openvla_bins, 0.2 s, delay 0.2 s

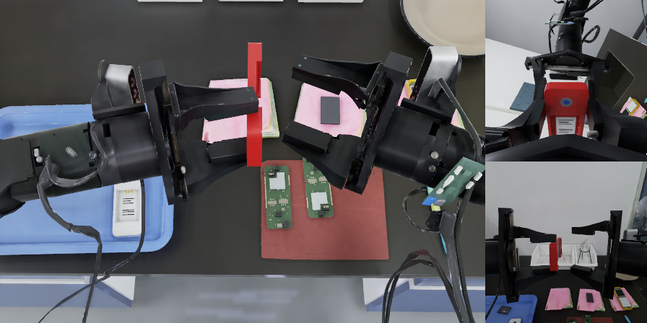R 56 -52 486, -90 -37 25, 3 -61 -79, 72. L -1 -31 470, 97 -20 16, 1 64 77, 48. Camera 854, -1 -38 -93

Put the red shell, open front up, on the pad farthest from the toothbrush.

122 128 128 127 127 124 217 128 128 128 128 128 128 16
